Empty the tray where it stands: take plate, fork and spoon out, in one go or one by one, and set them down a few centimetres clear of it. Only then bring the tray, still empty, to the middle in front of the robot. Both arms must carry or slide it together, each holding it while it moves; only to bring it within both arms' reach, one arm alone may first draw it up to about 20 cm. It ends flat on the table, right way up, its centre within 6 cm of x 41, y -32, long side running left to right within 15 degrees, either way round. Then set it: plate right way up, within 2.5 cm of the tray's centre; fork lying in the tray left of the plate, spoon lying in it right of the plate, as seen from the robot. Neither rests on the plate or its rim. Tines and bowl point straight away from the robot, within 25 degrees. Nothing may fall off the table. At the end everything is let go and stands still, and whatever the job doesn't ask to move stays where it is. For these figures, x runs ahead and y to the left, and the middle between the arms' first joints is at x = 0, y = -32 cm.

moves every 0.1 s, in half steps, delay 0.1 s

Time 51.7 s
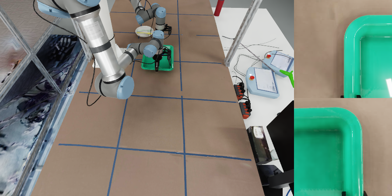C554 R517739492500600500491500400026 L522740567500600500491500400021

R495508493 L495508495
R495508493 L495508495
R495508495 L495506495
R498506496 L496504497
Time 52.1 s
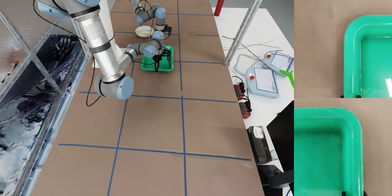C554 R516740492500600500491500400026 L522740567500600500491500400021

R498504496 L496504497
R498504496 L496502499
R498502496 L496502499
R498502498
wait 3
R498500498500498500520 L500500500500500500525
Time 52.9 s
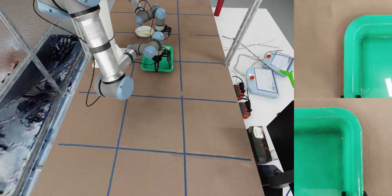C554 R516741491500600500491500400026 L521741566500600500491500400021

R498498498500498500520 L500498500500500500525
R500492498500498500520 L500486500500500500525
R500484500500498500520 L500474500500500500525
R498476500500500500520 L500462500500500500523
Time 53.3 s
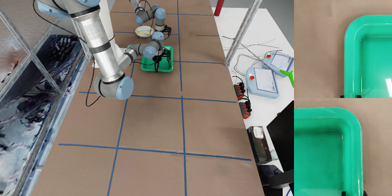C554 R516741491500600499491499400043 L521741566500600501491501400039

R500468504 L502454498500500500507
R500466504 L502450500
R500472504 L502458500
R500472504 L502456498
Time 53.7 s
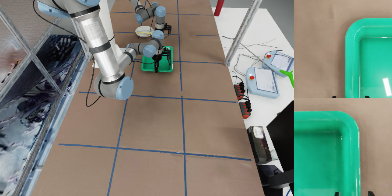C554 R516738491500600499491499400046 L521736566500600501492501400046

R500472504 L502456498
R500470504 L502452498
R500466504 L502448498
R500466504 L502446498
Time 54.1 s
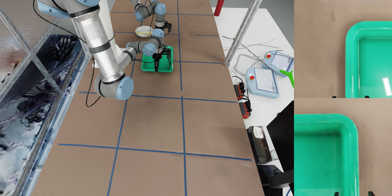C554 R516735491500600499491499400047 L521731567500600501492501400046

R500470504 L502456498
R500478504 L501468496
R501484506 L501478496
R501490506 L501486496
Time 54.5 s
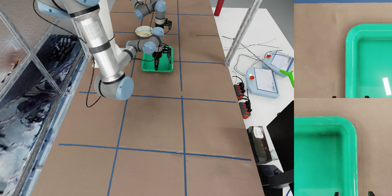C554 R516732491500600499491499400047 L521727567500600501492501400046

R501492506 L501490496
R501492506 L504492498
R501494506 L502494498
R500494504 L502496498
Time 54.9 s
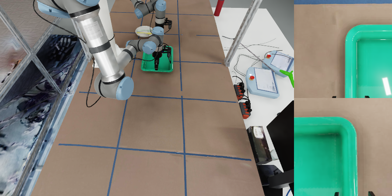C554 R516732491500600499491499400047 L521726566500600501492501400046

R500496504
hold
hold
hold
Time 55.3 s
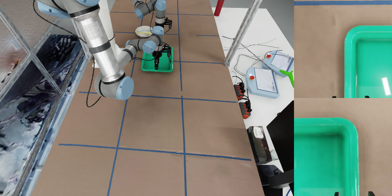C554 R516731491500600500491500400047 L521725566500600501491501400046

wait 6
R502496469
R507476398
R506444306
R496406224
R493414263
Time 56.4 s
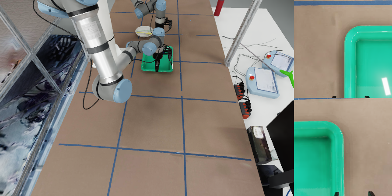C554 R517728477500600499491499400047 L521725566500600501491501400046

R472392245
R473418320
R461408319
R461420352
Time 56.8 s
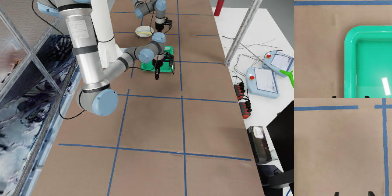C554 R515718451500600499491499400047 L521725566500600501491501400046

R468438391
R477458430
R485476464
R492488483
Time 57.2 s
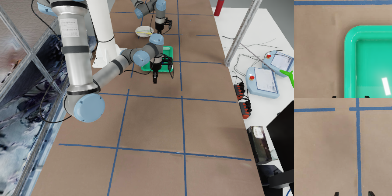C554 R511710436500600499491499400047 L521725566500600501491501400046

R495494493
R498496498
hold
hold
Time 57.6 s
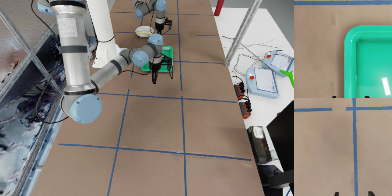C554 R510708435500600499491500400047 L521725566500600501491501400046

hold
hold
hold
hold
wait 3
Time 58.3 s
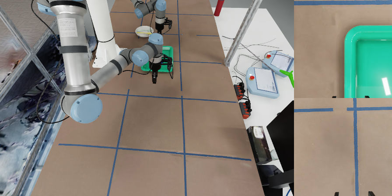C554 R510709435500600499491500400047 L521725566500600501491501400046

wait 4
L495506511
L481520539500498500500
L458540582
L432558631500496500500
L405566679500494500500
L384564718500492500500
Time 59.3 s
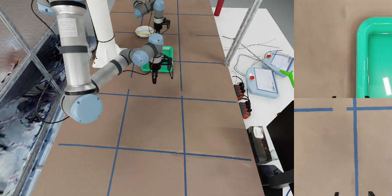C554 R510709435500600499491499400047 L516731578500600501493501400046

L403544677500494498500
L393530693498494498500
L388510701498494498500
L380492717498492500500
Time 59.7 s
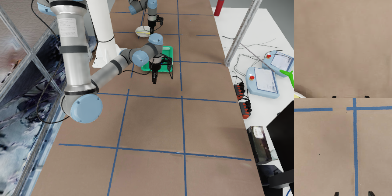C554 R510709435500600499491499400047 L503737602500600501496501400046

L378474717500492500500
L388458699500492500500
L406452665500494500500
L431456622
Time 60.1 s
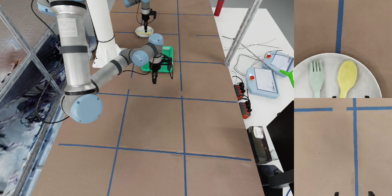C554 R510709435500600499491499400047 L490735625500600500498500400046

L455466578
L475478543
L487488522
L493494509
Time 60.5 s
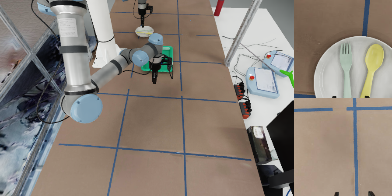C554 R510709435500600499491499400047 L483730636500600500500500400046

L497498504
hold
hold
hold
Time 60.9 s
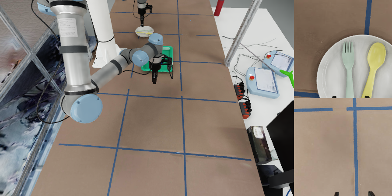C554 R510709435500600499491499400047 L483730637500600500500500400046

hold
hold
L508510499500496500484
L514518498500494500484
L518526498500492500484
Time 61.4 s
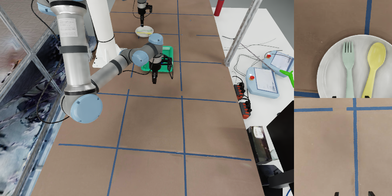C554 R510709435500600499491500400047 L483730637500600500500500400046

L518526498500492500490
L514530498500494500491
L512530499
L508530499
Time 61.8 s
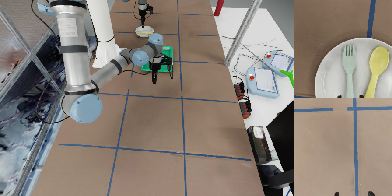C554 R510709435500600500491500400047 L485733637500600500503500400030

L506530499
L504528500
L504526500
L502524500
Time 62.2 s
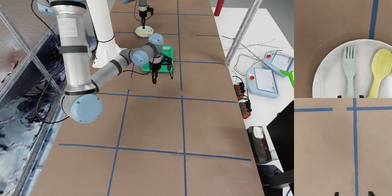C554 R510709435500600500491500400047 L485736637500600500504500400030

L502520500
L502518500
L502516500
L502516498
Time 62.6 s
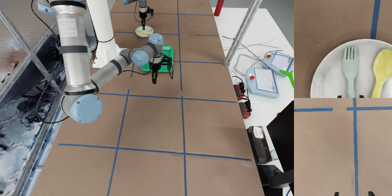C554 R510709435500600500491500400047 L486739637500600500504500400030

L502516498
L500516498
L500514500
L500512500
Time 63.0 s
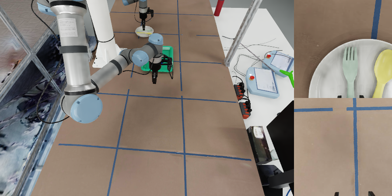C554 R510709435500600500491500400047 L486740637500600500504500400030

L500512500
L500510500
L500510498
L502510498
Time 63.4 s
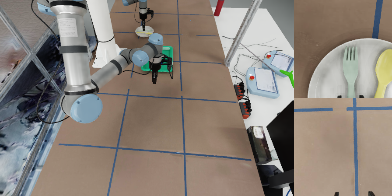C554 R510709435500600500491500400047 L486742637500600500504500400030

L502510498
L502510500
L500510500
L500510500
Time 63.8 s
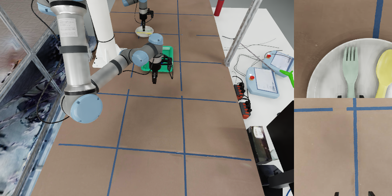C554 R510709435500600500491500400047 L486743637500600500504500400030

L500512500
L500510498
L502508498
L502506498
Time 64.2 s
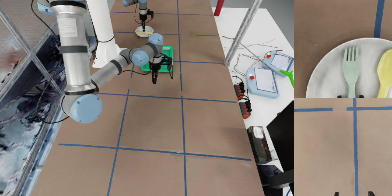C554 R510709435500600500491500400047 L486744637500600500504500400030

L502504500
hold
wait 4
L500500500500498500470
L500498500500498500470
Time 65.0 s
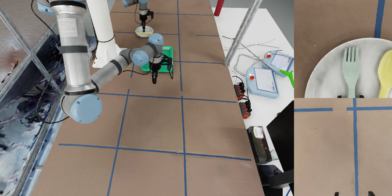C554 R510709435500600500491500400047 L486744637500600500504500400030

L500498500500498500470
hold
L500486500500500500479
L500474500500500500487
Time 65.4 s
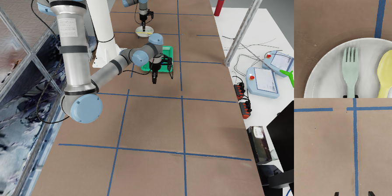C554 R510709435500600500491500400047 L486744637500600500505500400013

L498462500500500500487
L498456502500500500487
L498452502
L498450502
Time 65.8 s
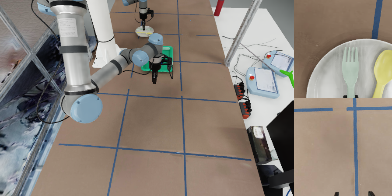C554 R510709435500600500491500400047 L486740637500600500505500400013

L500452502
L500452502
L500452502
L500452502
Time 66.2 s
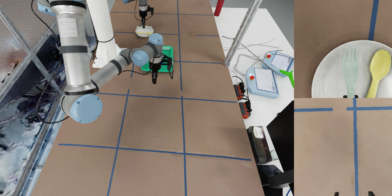C554 R510709435500600500491500400047 L486734637500600500505500400013

L498452502
L498450502
L498450502
L498452502
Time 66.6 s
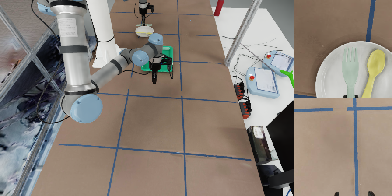C554 R510709435500600500491500400047 L486728637500600500505500400013

L500464502
L500476502
L500486502
L500494502
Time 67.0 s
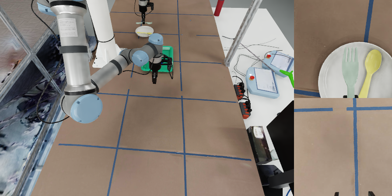C554 R510709435500600500491500400047 L486724637500600500505500400013

L498496500
L498498500
hold
hold
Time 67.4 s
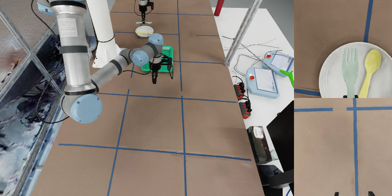C554 R510709435500600500491500400047 L486723637500600500505500400013

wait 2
L503506494
L513518476
L528532448500504500490
L547550411
L566560371500508500490
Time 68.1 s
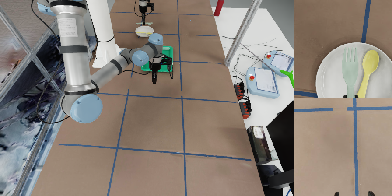C554 R510709435500600500491500400047 L487726633500600500504500400013

L584564330500510500490
L597560294500510500490
L608546265500512500490
L585530310500508500490
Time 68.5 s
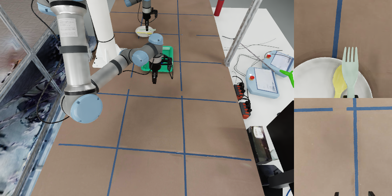C554 R510709435500600500491500400047 L497734612500600500500500400013

L587512296500508500490
L588492285500508500490
L592474269500510500490
L590456265500510500490
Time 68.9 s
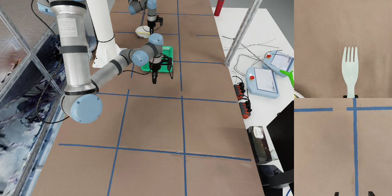C554 R510709435500600500491500400047 L506735591500600500496500400013

L581444278500510500490
L569442310500508500490
L551450357
L535464407
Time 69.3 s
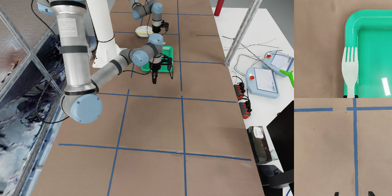C554 R510709435500600500491500400047 L517729562500600500492500400013

L522478447
L513488472
L508494487
L505496493
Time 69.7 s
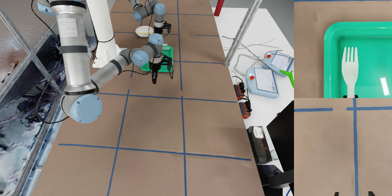C554 R510709435500600500491500400047 L519727555500600500491500400013

hold
hold
L499502504
L499502504
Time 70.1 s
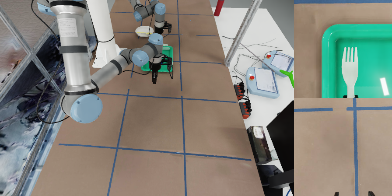C554 R510709435500600500491500400047 L520726554500600500491500400013

L497502504
L497502504
hold
hold
hold
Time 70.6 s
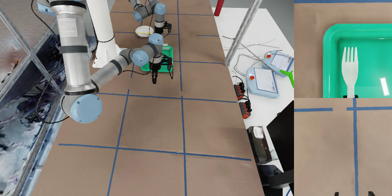C554 R510709435500600499491500400047 L520727555500600500491500400013

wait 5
L502512500
L502524500
L502534500
L502542500
L500544500
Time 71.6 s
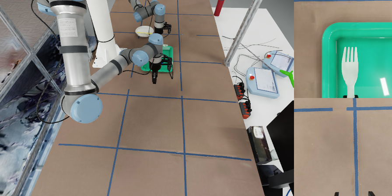C554 R510709435500600499491500400047 L519729555500600500491500400013

L500542502
L500538502
L500536502
L500534504
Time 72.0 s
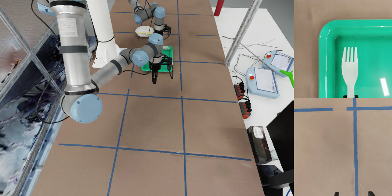C554 R510709435500600499491500400047 L519734555500600500491500400013

L500532504
L500528504
L500526504
L500524504
